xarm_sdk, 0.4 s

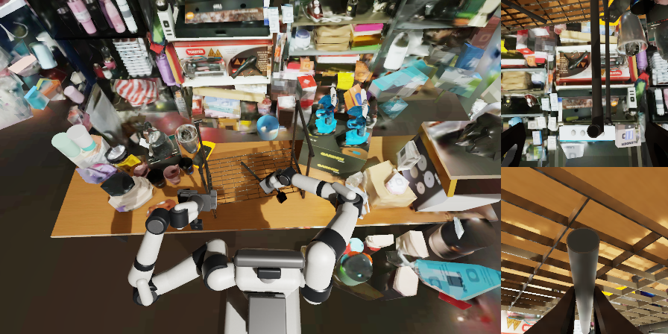R 465 -2 171, 35 32 -88, -67 75 1, 13. L 280 246 477, 77 -1 -64, 2 100 1, 89. Camera -144 29 1389, 50 3 -86, 2 -100 -2
right.set_servo_cartesian([465.1, -2.1, 171.1, 179.6, 27.9, -138.4])
right.set_gripper_position(123)
left.set_servo_cartesian([280.1, 245.7, 476.9, 178.8, 50.1, 177.9])
left.set_gripper_position(844)

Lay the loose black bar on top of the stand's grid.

right.set_servo_cartesian([467.8, -1.1, 158.2, 179.4, 27.3, -138.3])
right.set_gripper_position(0)
